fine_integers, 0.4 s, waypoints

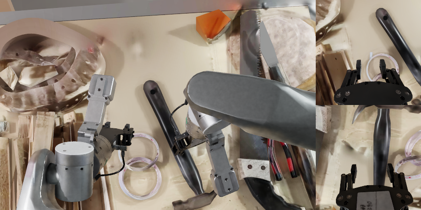R 341 -67 77, -1 1 -100, -21 98 1, 59. L 399 91 109, 49 -27 -83, -33 -94 10, 35. Camera 122 57 983, 33 -7 -94, -20 -98 0
34077,-6729,7681,3315,-31164,-116,5878,39894,9066,10869,27963,-4388,8198,3520

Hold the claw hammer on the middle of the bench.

29401,-5436,4810,3196,-31089,-182,5804,39896,9057,10871,27855,-4329,8381,3414
